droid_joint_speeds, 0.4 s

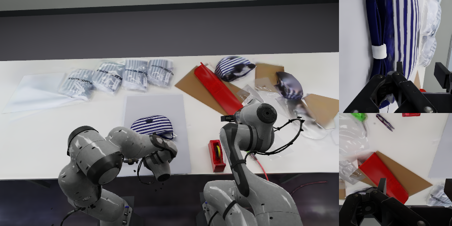R joints -4 -64 -8 -160 -4 126 -8, 347 -367 398, 49 -1 -87, 4 100 1, 89. L joints -23 8 -27 -155 110 119 -70, 411 62 115, 89 17 -41, 41 7 91, 55. Camera -153 -30 1205, 57 -1 -82, -5 -100 -2

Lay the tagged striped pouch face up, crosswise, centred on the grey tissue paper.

[0.00, 0.00, 0.00, 0.00, 0.00, 0.00, 0.00, 0.00, -0.02, -0.13, 0.03, -0.02, -0.07, 0.09, 0.09, 0.35]
